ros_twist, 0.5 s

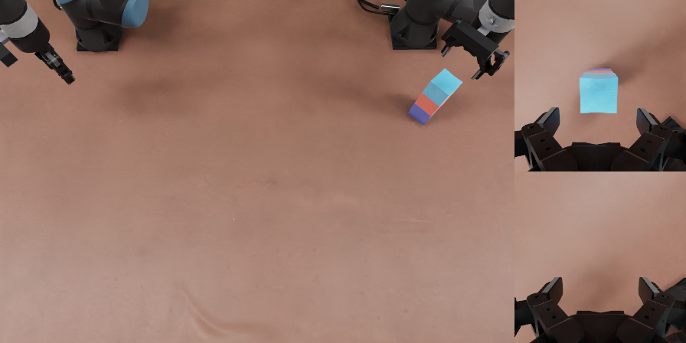R 331 -469 279, 0 0 -100, -69 -72 0, 85. L 307 515 251, 1 1 -100, -74 -67 -1, 85. Camera 869 25 1047, -33 -2 -94, 0 100 -2

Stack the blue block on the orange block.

right_twist: {linear: {x: 0.000, y: 0.000, z: 0.000}, angular: {x: 0.00, y: 0.00, z: 0.00}}
right_gripper: {position: 0.085}
left_twist: {linear: {x: 0.000, y: -0.001, z: 0.001}, angular: {x: 0.00, y: 0.00, z: 0.00}}
left_gripper: {position: 0.085}
